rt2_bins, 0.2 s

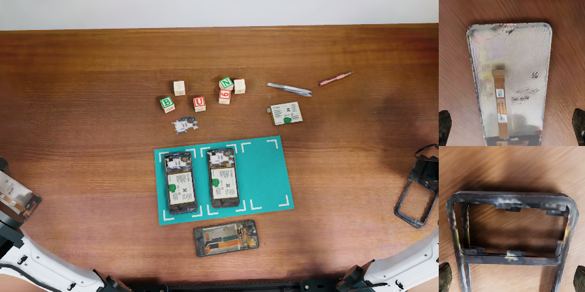R 245 -501 21, 1 -1 -100, -56 -83 0, 89. L 269 570 57, 0 -1 -100, 84 -55 0, 88. Camera 37 46 907, 35 -3 -94, -3 -100 1

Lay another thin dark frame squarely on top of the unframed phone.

0 128 127 128 126 127 128 72 128 128 128 128 128 128 11
